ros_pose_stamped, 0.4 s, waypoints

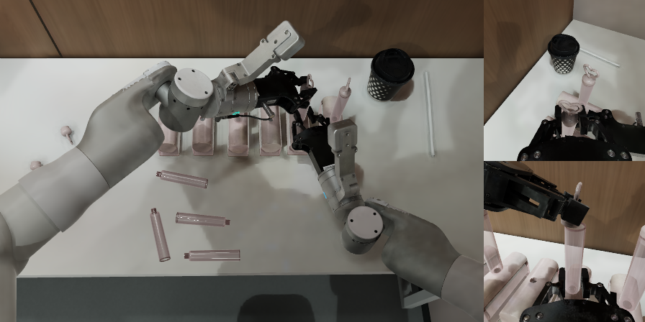R 609 -130 91, 94 32 -8, 32 -95 -1, 19. L 617 -119 180, 43 -78 -46, -88 -48 0, 21. Camera 146 3 872, 42 -1 -91, 1 -100 2
right_pose: {position: {x: 0.6089, y: -0.1300, z: 0.0912}, orientation: {x: -0.726, y: -0.117, z: -0.669, w: 0.112}}
right_gripper: {position: 0.0191}
left_pose: {position: {x: 0.6170, y: -0.1187, z: 0.1795}, orientation: {x: 0.734, y: -0.436, z: 0.449, w: 0.266}}
left_gripper: {position: 0.0208}

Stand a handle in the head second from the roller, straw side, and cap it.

right_pose: {position: {x: 0.6088, y: -0.1304, z: 0.0913}, orientation: {x: -0.727, y: -0.117, z: -0.668, w: 0.111}}
right_gripper: {position: 0.0000}
left_pose: {position: {x: 0.6192, y: -0.1231, z: 0.1721}, orientation: {x: 0.730, y: -0.437, z: 0.453, w: 0.266}}
left_gripper: {position: 0.0000}
